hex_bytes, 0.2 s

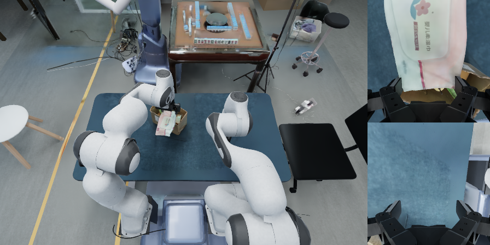R 214 931 479, -1 100 0, 2 0 -100, 85. L -92 985 663, 2 100 0, -97 2 23, 75. Camera 1235, 0 86 51, 100 0 0

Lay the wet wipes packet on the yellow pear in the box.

8008008008008008000046BD86B8057FC8008A41E2
